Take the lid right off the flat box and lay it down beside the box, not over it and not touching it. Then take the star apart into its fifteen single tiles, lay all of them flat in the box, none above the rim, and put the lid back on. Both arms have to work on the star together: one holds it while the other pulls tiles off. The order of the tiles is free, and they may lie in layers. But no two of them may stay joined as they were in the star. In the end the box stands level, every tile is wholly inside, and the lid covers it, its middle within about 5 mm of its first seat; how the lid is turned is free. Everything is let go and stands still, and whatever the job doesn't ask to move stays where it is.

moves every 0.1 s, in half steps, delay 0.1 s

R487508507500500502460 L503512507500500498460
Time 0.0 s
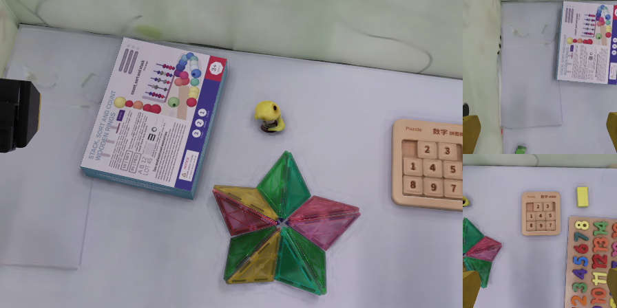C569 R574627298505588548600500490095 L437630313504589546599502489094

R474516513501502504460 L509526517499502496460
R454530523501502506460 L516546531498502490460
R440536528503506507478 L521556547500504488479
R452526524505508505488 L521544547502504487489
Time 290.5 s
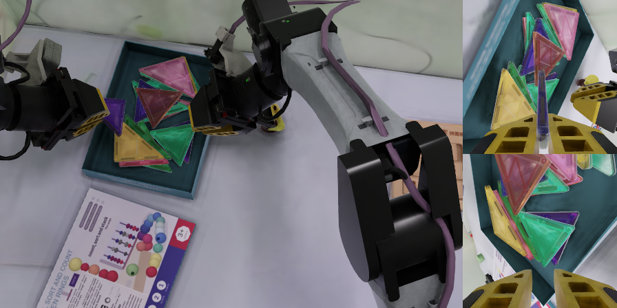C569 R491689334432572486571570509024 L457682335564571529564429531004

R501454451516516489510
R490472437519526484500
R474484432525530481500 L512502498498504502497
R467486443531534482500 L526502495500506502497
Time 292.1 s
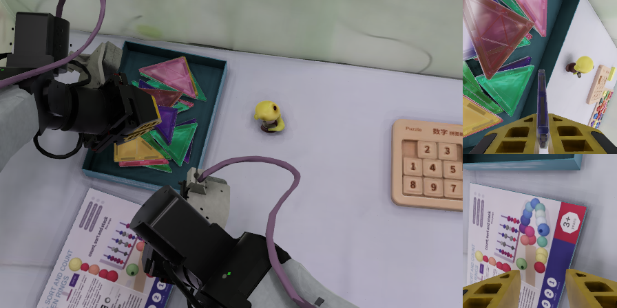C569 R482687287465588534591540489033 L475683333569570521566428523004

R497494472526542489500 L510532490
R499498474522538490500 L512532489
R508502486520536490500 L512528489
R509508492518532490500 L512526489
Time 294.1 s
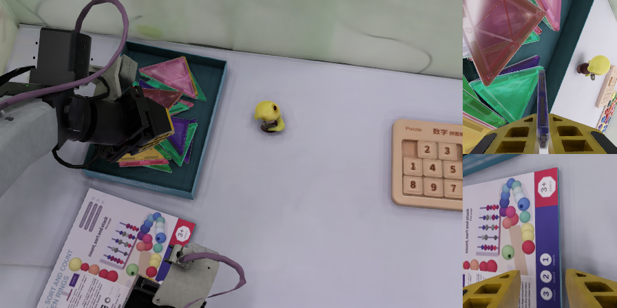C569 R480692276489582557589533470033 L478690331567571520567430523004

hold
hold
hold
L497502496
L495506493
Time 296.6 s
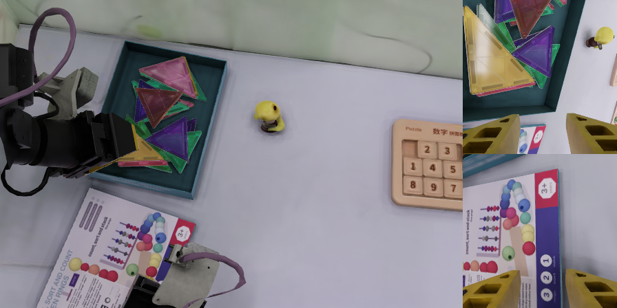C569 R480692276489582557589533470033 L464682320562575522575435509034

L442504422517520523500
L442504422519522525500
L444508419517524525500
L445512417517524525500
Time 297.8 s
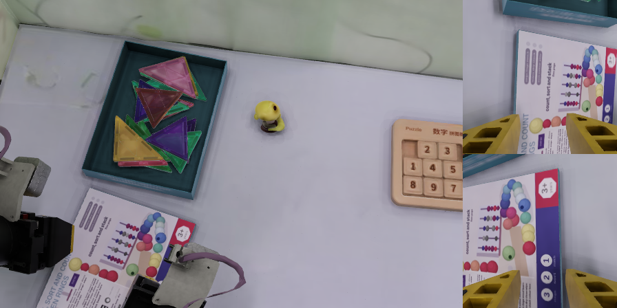C569 R480692276489582557589533470033 L444687293546584530589460477034

L493512475501508506500
L498514478501508504500
L497514482501506504500
L495516485503504504500
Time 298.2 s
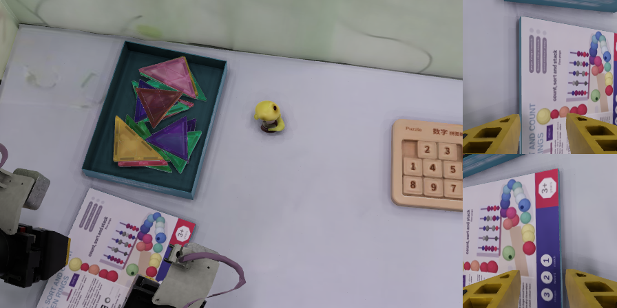C569 R480692276489582557589533470033 L442689290545584529589463472034

L494512489503504504500
L497506493
L497502496
L499500496
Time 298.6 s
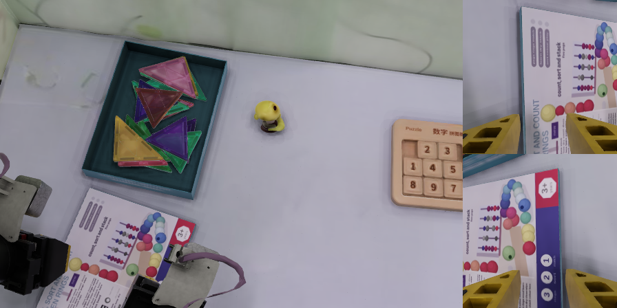C569 R480692276489582557589533470033 L442691289544585530589465470034

L501500494
L501500494
L501500494
L501500494
L501500494
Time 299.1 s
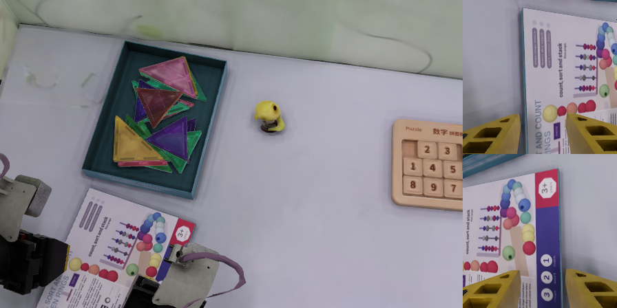C569 R480692276489582557589533470033 L441691289544585530589465469034

L501500496
L501500496
hold
hold
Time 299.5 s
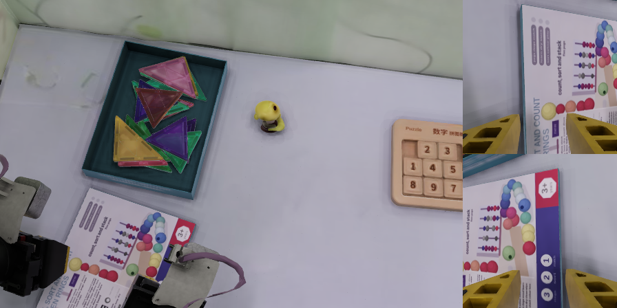C569 R480692276489582557589533470033 L442691289544585530589465470034

hold
hold
R500514498 L500514502
R499526496 L498526500
R501530494 L498528502
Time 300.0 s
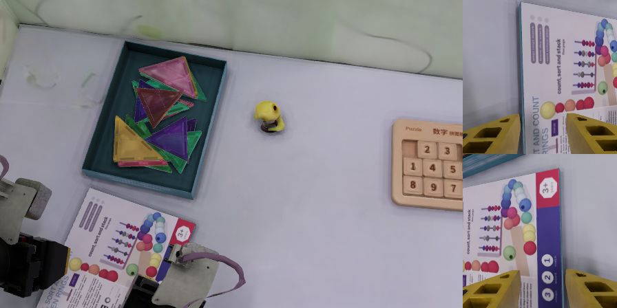C569 R479692276488581557589534470033 L442692288544585529588464470034

R505534493 L495528507
R507532495 L494524511
R506528497 L494520511
R506528497 L496520511
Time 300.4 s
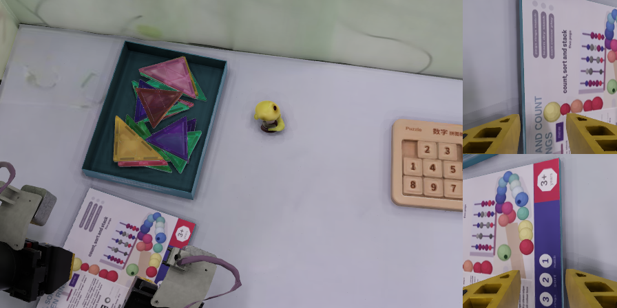C569 R479695276488582557589534470033 L442696287545585528588463471034

R506526497 L496518509
R506524497 L498516509
R504522497 L499514506
R502520498 L501512506
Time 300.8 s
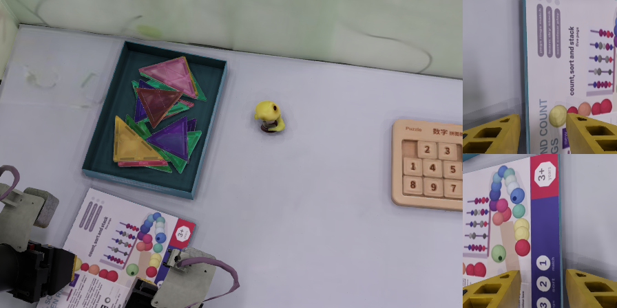C569 R478698276488581557589534470033 L442699288544585529588464470034

R504516497 L503510506
R506512497 L501506506
R506508497 L500502508
R506508497 L501502506
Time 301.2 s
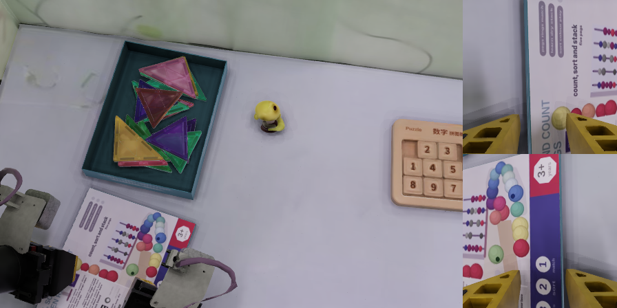C569 R478699276488581557589534470033 L442699287544585530589465470034

R507508497 L501502506
R507508497 L501502506
R506506499 L501502504
R502502500
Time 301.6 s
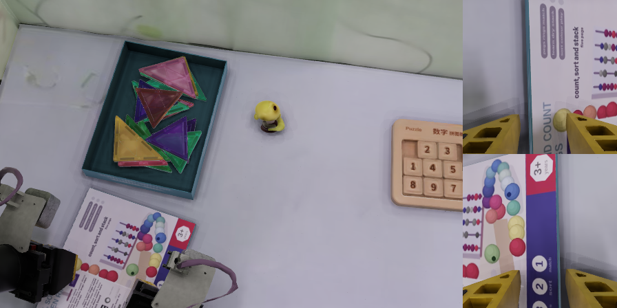C569 R478700276489582557589533470033 L442700288544585530589465470034

hold
hold
hold
R496500503 L506500499
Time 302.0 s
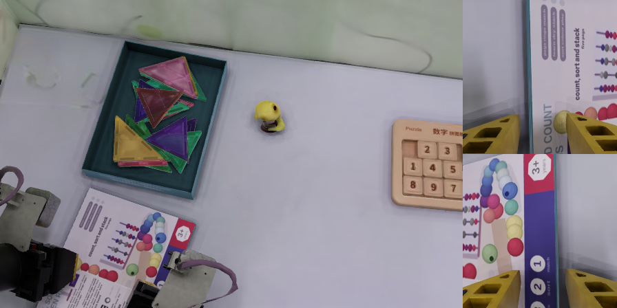C569 R478700276489582556589533470033 L442700288544585530589465470034

R491502504 L511502496
R489500504 L509502496
R489500504 L506500497
R493500503
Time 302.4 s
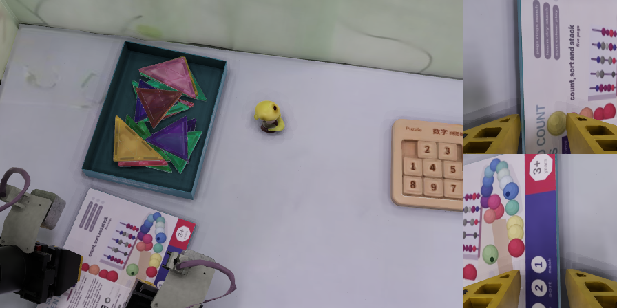C569 R478700276489581557589533470033 L444700287544585529588464470034

R494500501
R494500501
R494500501
R494500501
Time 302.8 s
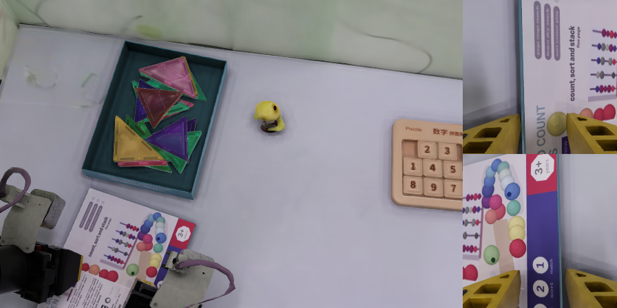C569 R478700276489581557589533470033 L444700288544585529589464471034

R494500501
hold
hold
hold
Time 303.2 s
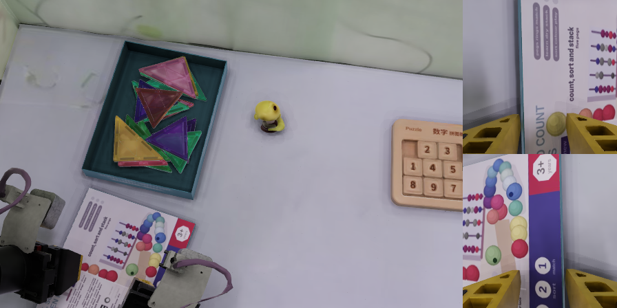C569 R477700277489581557589533470033 L443700288544585530589465470034

hold
R488494500499500504500 L507500495497500496500
R476490503500500510500 L516500489495500495500
R466484505501498514500 L523500481492500491500
R457478508504498520500 L528500476491502485500
R457472508504498520500 L526494477489500486500
